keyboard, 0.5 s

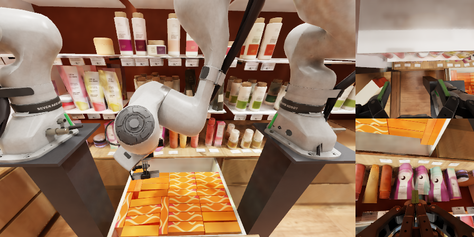R -124 358 420, -14 72 68, -98 -1 -20, 0. L -700 -105 547, 0 87 49, 100 -2 4, 91. Camera 851, 1 46 89, 100 -1 0

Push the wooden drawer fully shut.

R> d20 f36 s38 k1 x1
